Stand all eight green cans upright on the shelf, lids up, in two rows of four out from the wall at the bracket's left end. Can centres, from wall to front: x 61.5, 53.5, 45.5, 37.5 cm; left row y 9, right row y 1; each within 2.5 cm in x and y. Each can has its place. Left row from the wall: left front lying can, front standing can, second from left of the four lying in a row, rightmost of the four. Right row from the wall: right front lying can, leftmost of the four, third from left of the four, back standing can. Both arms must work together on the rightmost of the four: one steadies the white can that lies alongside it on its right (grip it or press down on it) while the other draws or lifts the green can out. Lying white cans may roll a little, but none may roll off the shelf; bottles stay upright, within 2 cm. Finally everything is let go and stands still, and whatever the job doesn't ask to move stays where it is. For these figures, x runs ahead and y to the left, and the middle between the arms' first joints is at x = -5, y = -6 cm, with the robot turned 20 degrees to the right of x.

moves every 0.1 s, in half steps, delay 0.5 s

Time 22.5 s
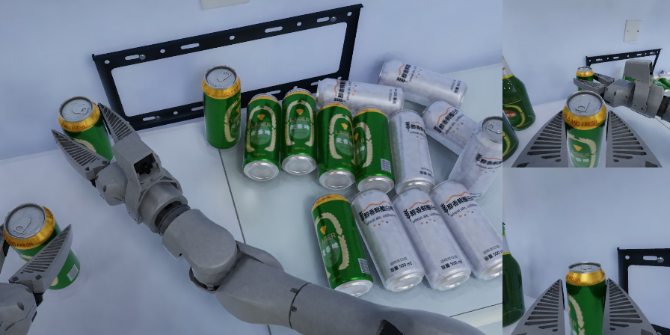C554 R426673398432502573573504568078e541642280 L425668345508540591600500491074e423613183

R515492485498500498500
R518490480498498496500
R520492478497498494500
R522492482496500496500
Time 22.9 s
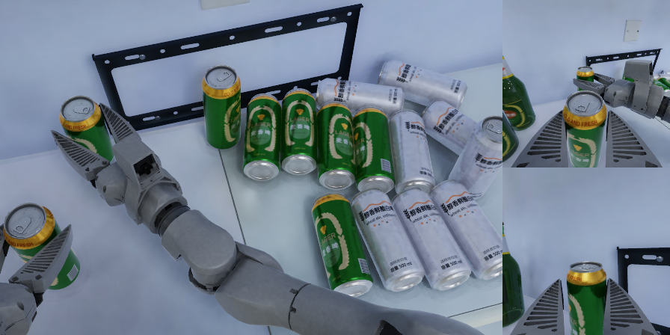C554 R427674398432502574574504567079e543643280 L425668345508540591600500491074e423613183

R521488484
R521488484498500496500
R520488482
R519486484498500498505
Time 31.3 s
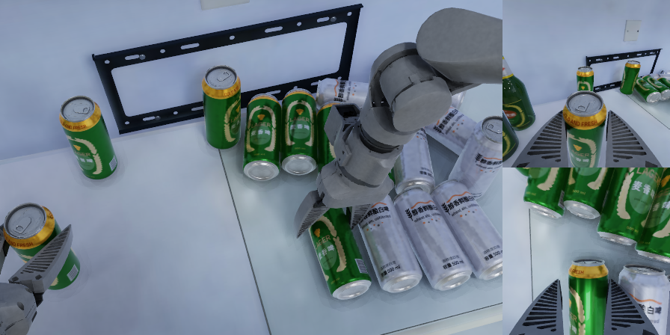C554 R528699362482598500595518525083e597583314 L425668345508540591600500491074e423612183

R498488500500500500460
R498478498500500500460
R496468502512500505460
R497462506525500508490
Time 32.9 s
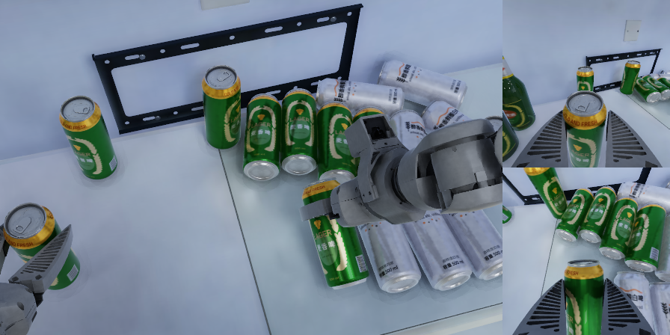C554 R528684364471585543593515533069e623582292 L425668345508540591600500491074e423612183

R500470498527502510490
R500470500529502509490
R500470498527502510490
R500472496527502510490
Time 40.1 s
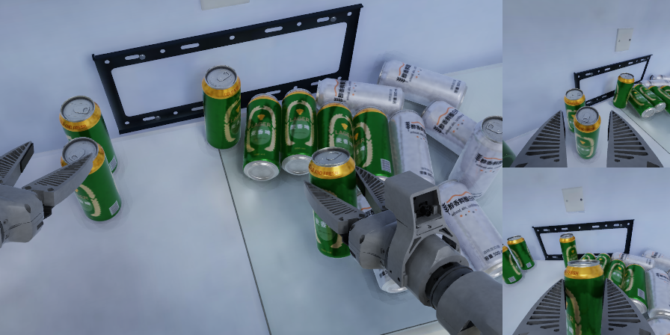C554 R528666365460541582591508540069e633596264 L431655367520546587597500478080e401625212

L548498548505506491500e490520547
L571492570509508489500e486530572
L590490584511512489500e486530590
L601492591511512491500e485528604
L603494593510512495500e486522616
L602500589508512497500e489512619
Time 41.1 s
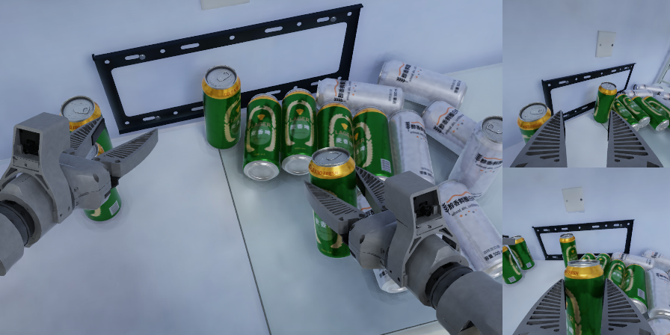C554 R528666365460541582591508540069e633596264 L458659386535539585594491466080e398632235

L527516552505504512500e496480571
L512512541505502510500e497482553
L501502530505498506500e497488532
L495494516e499494514
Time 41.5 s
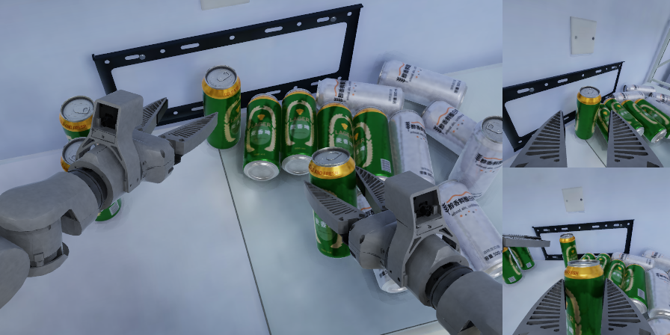C554 R528666365460541582591508540069e633596264 L477666398540539583591493459080e397632255

L497492508
L500496504
L500496504
L500496504
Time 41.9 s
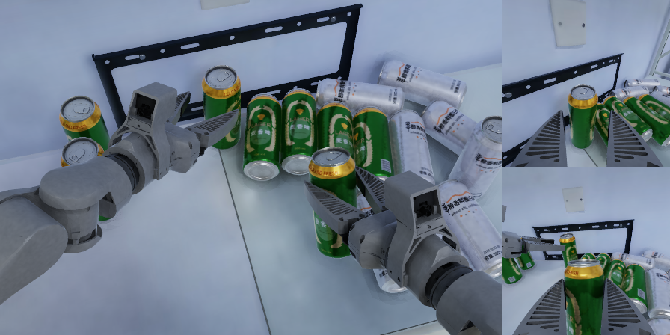C554 R528666365460541582591508540069e633596264 L481670405539541582590499457080e396630266

L500496502
hold
hold
hold
hold
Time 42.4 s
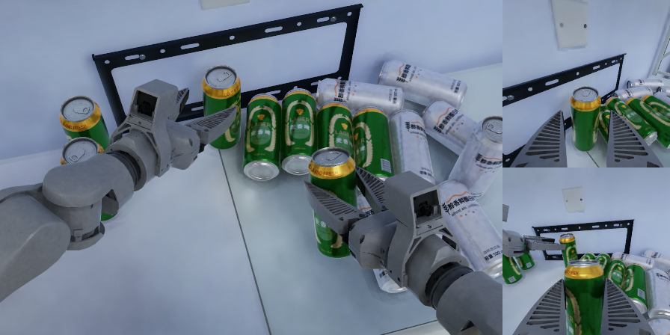C554 R528666365460541582591508540069e633596264 L481670406539540583591500458080e396629267

L500500500500500500512
L500500500500500500512
L500500500500500500508
hold
hold
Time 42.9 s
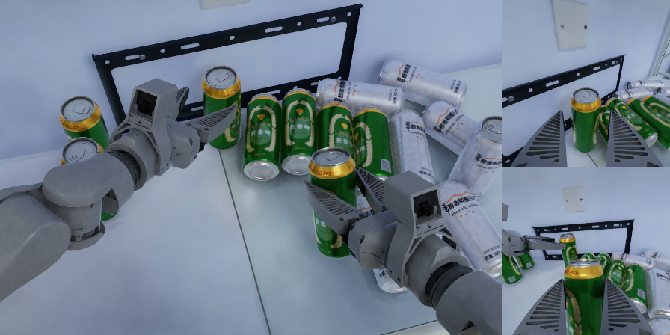C554 R528666365460541582591508540069e633596264 L481669406539540583591500458080e396629267

hold
hold
L505504510
L508508517
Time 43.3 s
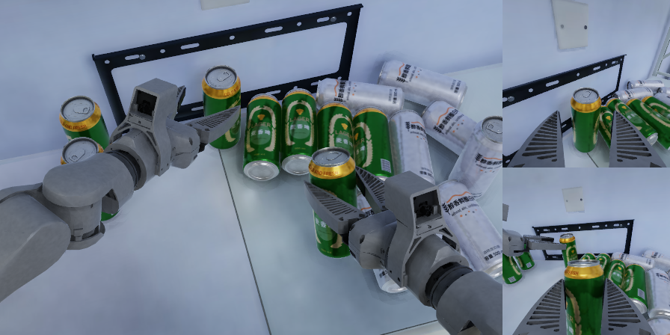C554 R528666365460541582591508540069e633596264 L481669406539540583591500458091e396629268

L506506526
L506504526
L508504525
L508504527
L508504527
L508504527
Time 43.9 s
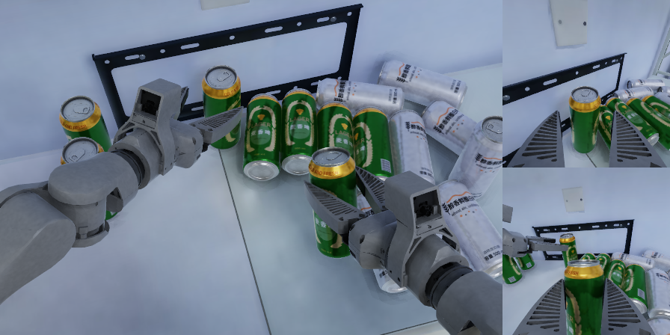C554 R528666365460541582591508540069e633596264 L483671408539541583591499458091e398630270

L508504523
L506502522
L506502522
L506504522
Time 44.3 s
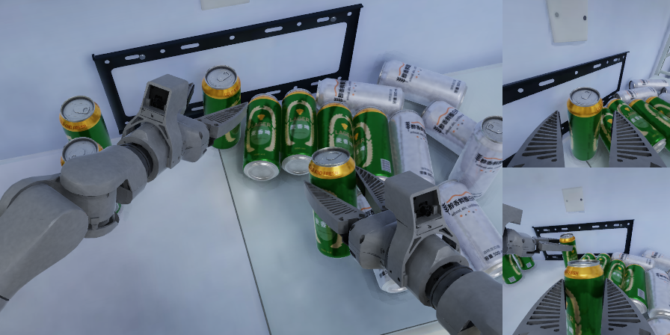C554 R528666365460541582591508540069e633596264 L484673412539540583591499458091e400631274

L503500514500500502460
L501496506500500502460
L500500502500502500460
L500500500500500500460
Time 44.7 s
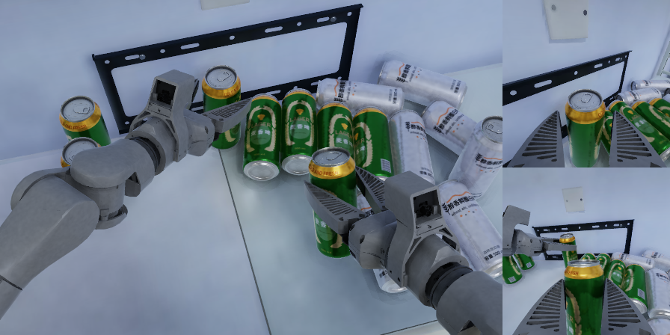C554 R528666365460541582591508540069e633596264 L486675416539540583591499458091e402632277

L498500502500500500460
L498500502500500502460
L498490500
L498478500
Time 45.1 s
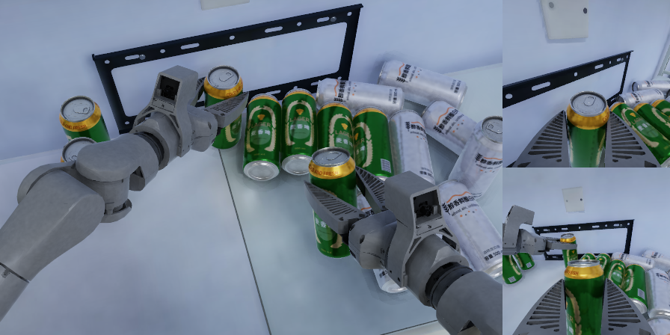C554 R528666365460541582591508540069e633596264 L487675418539540583590499457070e403632278

L498468502
L500462504
L495466494
L493470487
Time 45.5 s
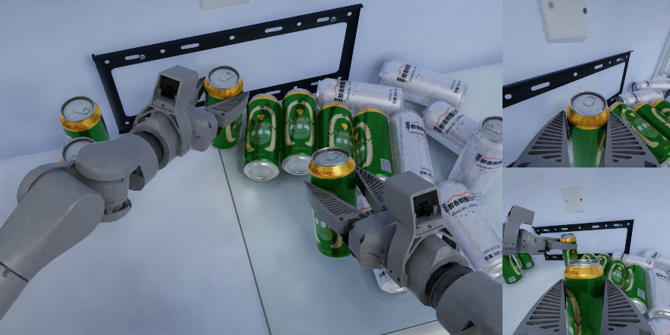C554 R528666365460541582591508540069e633596264 L487675418539541583590500457070e403632279

L490480479
L492484477
L490484477
L492482477
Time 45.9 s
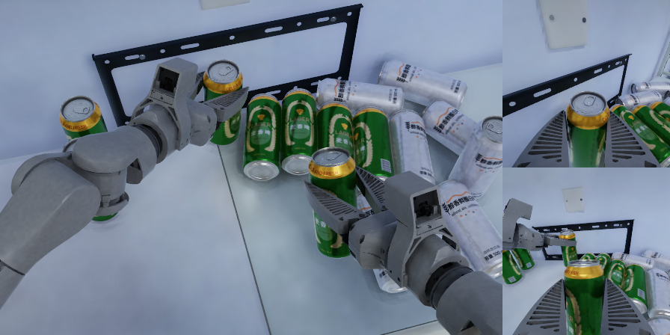C554 R528666365460541582591508540069e633596264 L486669417539541583590500457070e402631278

L490482479
L492482479
L490484477
L492484477
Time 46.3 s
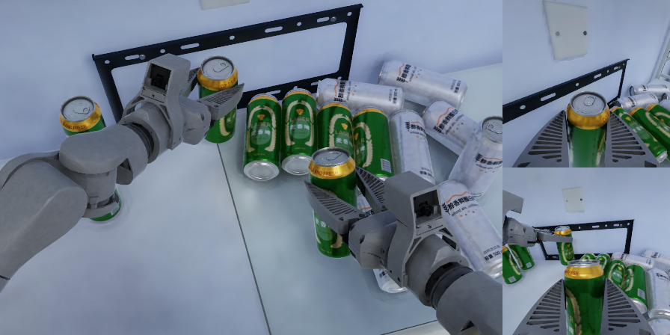C554 R528666365460541582591508540069e633596264 L484665413539540583590501457070e399630275

L495492484
L499496494
hold
L500496500
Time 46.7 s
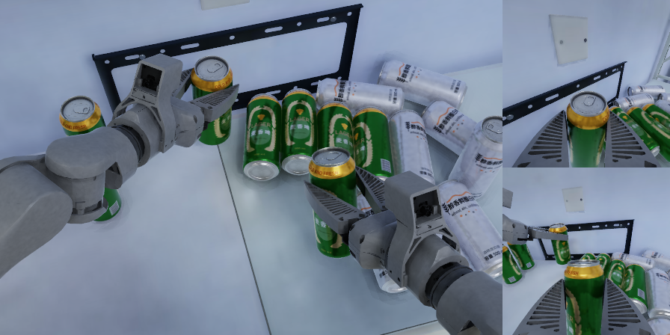C554 R528666365460541582591508540069e633596264 L482662409539540583590501457070e397628272

L500496500
L500494500
L500496500
hold
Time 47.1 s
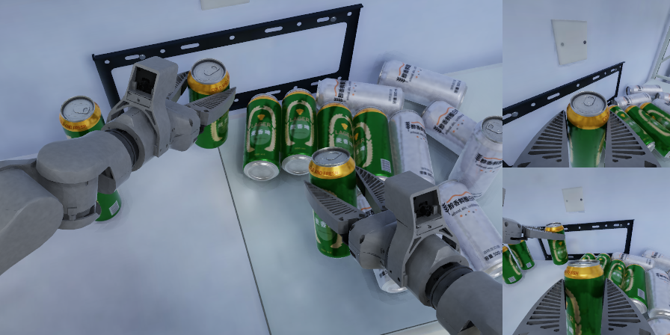C554 R528666365460541582591508540069e633596264 L482661407539541583590501457070e396628270

hold
hold
hold
L502496498502500496490e501504494
L509490489501502490490e504514478
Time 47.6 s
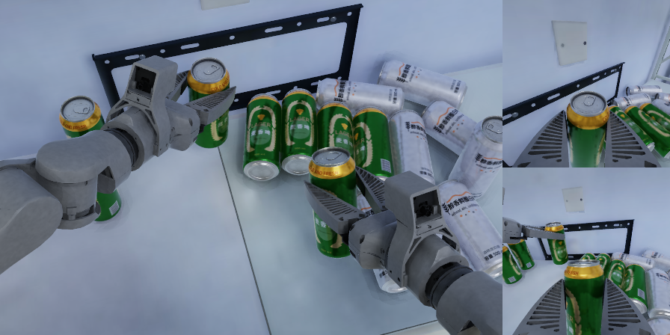C554 R528666365460541582591508540069e633596264 L482661407539541583590500457070e396628269

L518486474502504482490e510526457
L515480461504504476490e514536430
L499478446505504469490e519540404
L476480432505502469490e525538377
L448486418505498471490e531530357
L421496405506494477490e536514338
L394506391507492485490e543492325
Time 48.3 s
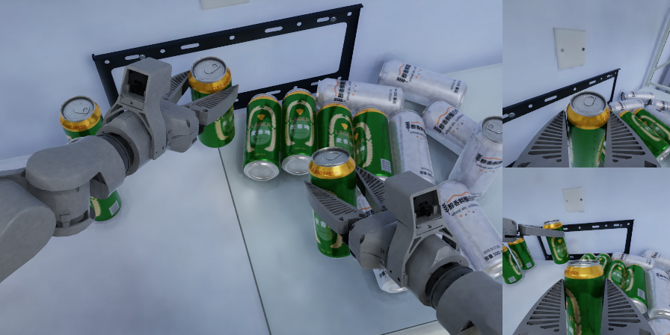C554 R528666365460541582591508540069e633596264 L483656403545534583589491455070e398632261

L378520372504490496490e548468321
L375530355501490506490e552444323
L381538342495494514490e555422334
L393544335490496521490e557406352
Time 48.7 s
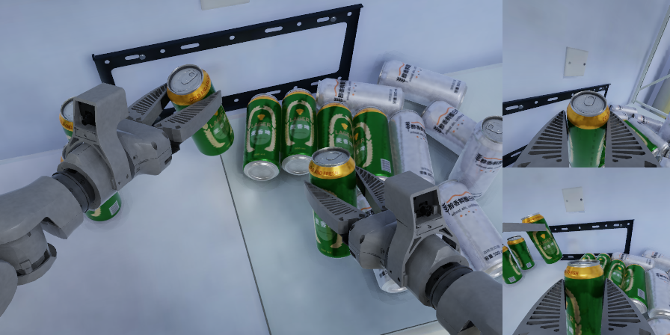C554 R528666365460541582591508540069e633596264 L473649390550519585586478455070e403636236

L409544337486500525490e557398374
L430540348482502528490e553398399
L448534368482504524490e547408423
L465528397485504517490e538428448
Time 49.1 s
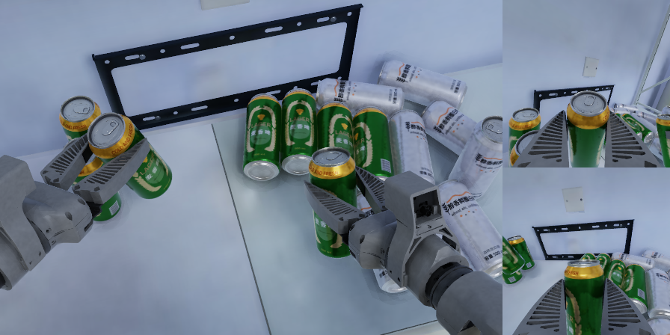C554 R528666365460541582591508540069e633596264 L447651363544518588589482459070e412627204

L480520436491502511490e523456470
L494510472494500505490e511480487
L499504492
L500504496
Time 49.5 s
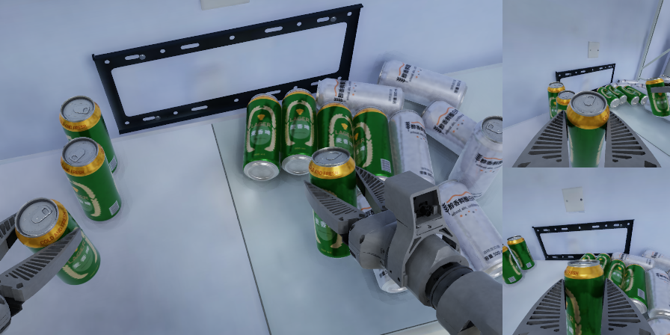C554 R528666365460541582591508540069e633596264 L432658334541534585591495458070e421610183

L500504496
L500504498
L502504498
hold
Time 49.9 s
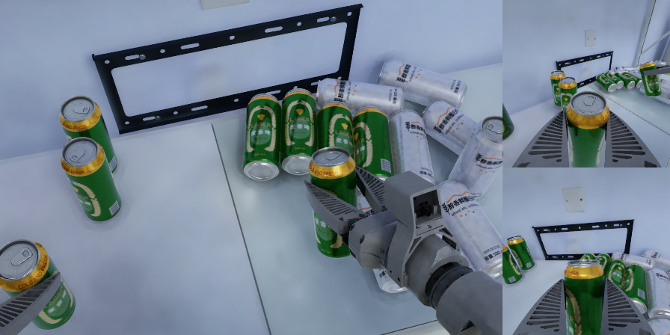C554 R528666365460541582591508540069e633596264 L429659326540539583591498458070e425603178

hold
R494502505e499502506
R481504514506494497490e494510519
R458512526512484497490e487522533
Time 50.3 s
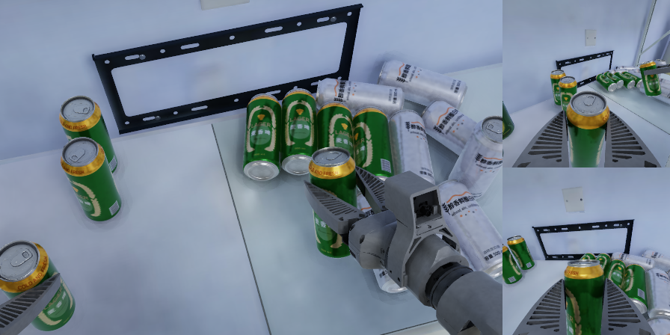C554 R528666365460541582591508540069e633596265 L429660326539540583591498458070e425603178

R431516532516476497490e476536546
R405516537520472498490e465552557
R378514533522470500490e451570561
R356510529522470504490e437586558
R344506524523470508490e422600547
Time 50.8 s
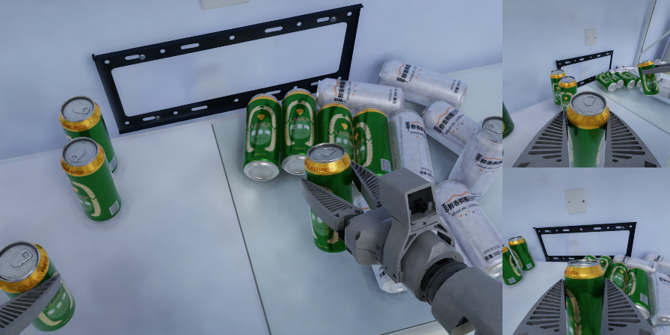C554 R524666368457538582589505545069e631598269 L429660326539540583591498458070e425603178

R341502520521474512490e409608532
R349498520520480516490e397612515
R365498518514486519490e389612496
R389504520510494519490e386604478
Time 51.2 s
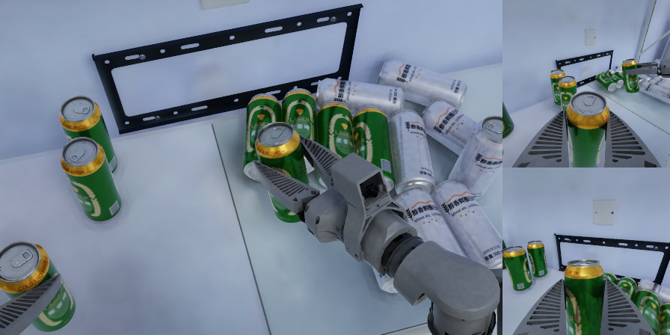C554 R501665378441523577579495562069e622610279 L429660326540540583591498458070e425603178

R415518520504500518490e389592466
R438530520497504516490e394578457
R459538518493506515490e406562454
R475546512493506511490e422546455
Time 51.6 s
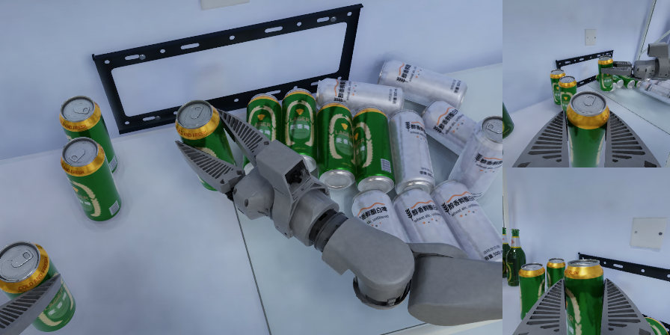C554 R472660386429504570569491572069e604629284 L429660326540540583591498458070e425603178

R484542505493506507490e440532463
R492530501492504505490e464518475
R496518496e485508487
R500512498
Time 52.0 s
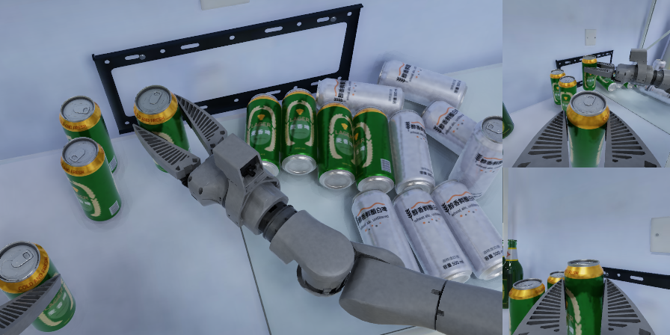C554 R460662392430495571572497570069e584644279 L429660326540540583591498458070e425603178

R500506498
R500504498
R500504500
hold
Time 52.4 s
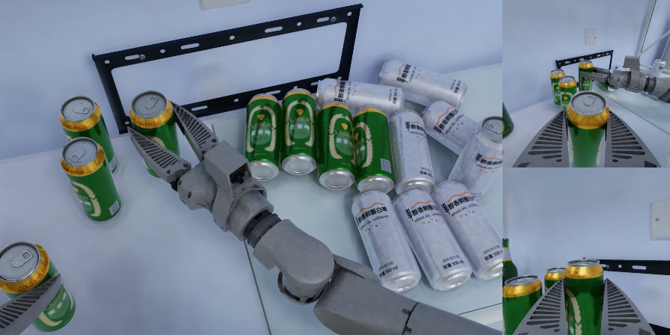C554 R458667393432495573573502568069e575649274 L429660326540540583591498458070e425603178

hold
hold
hold
hold
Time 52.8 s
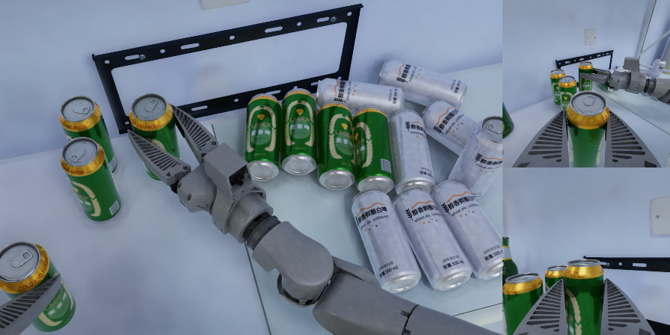C554 R458668393432495573573502568069e574649273 L429660326540540583591498458070e425603178

R493504509
R485510515
R482506520
R480496524
R480494526
R480494526
R482496526
R482496526
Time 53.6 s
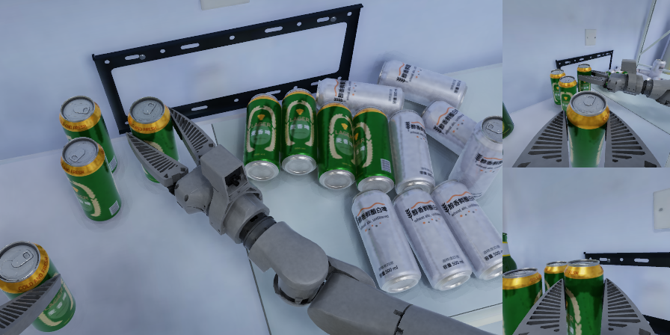C554 R456671395432497573573502568069e571649274 L429660326540540583591498458070e425603178

R482496526502500504490
R480494526
R487494517
R495494509
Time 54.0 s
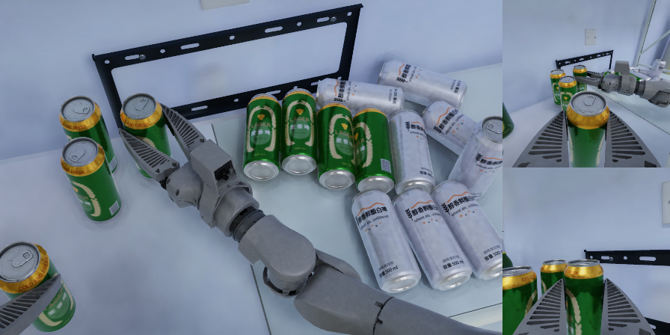C554 R452673399432497573573502568069e563649276 L429660326540540583591498458070e425603178

R501498506
R503502506
R503502506500502502514
R505502506498502502512
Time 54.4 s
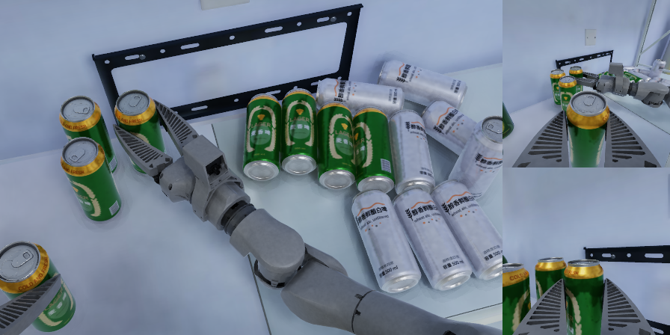C554 R449675402432496573573502568069e555647278 L429660326540540583591498458070e425603178

R504502504498500500511
hold
R504504504
R502502504
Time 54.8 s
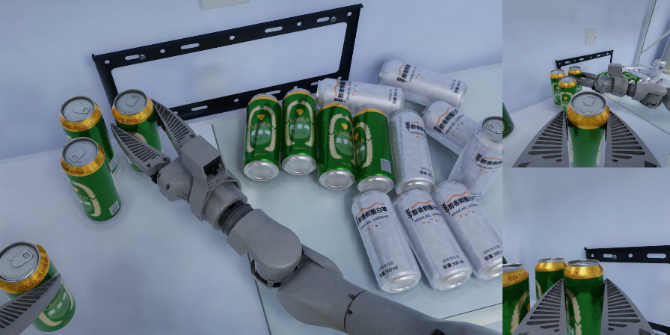C554 R448675403432494573573502568069e552646278 L429660326540540583591498458070e425603178

hold
R507494493
R515490485498500498500
R518492478
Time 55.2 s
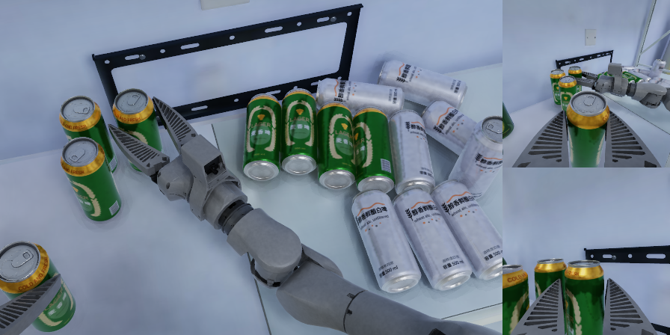C554 R449675403432494573573503568079e553646278 L429660326540540583591498458070e425603178

R520496476496500496500
R518496476496500496500
R518496474496500496500
R518498474
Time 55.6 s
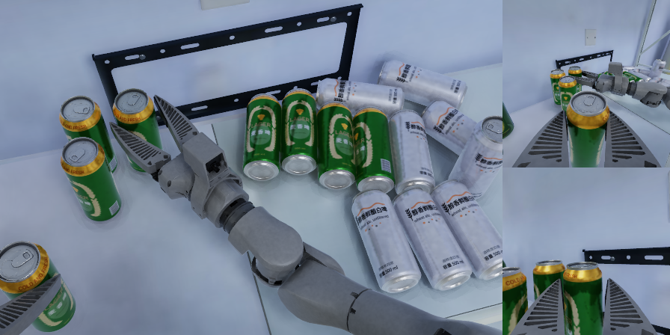C554 R450672403432495573573503568079e557647278 L429660326540540583591498458070e425603178

R520496474496500496500
R514490481498500496505
R507484487498500498505
R503480492
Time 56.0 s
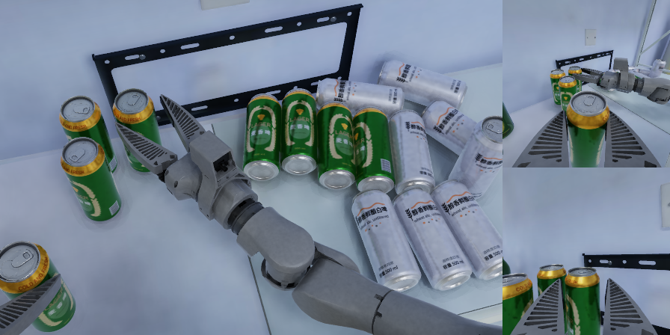C554 R454670399432497574574503568079e567648277 L429660326540540583591498458070e425603178

R504474496
R506470497
R506468499
R506468501
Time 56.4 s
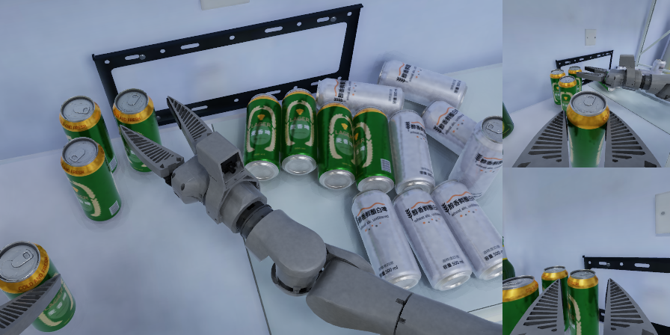C554 R456667396432499574574503568082e575648276 L429660326540540583591498458070e425603178

R506468501
R508468499
R508468499
R506480501
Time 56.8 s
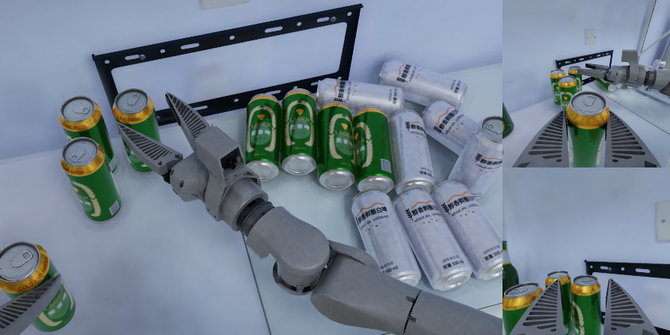C554 R456662394432500573573503568082e578648276 L429660326540540583591498458070e425603178

R504492504
R502498504
R502498504
R502498504
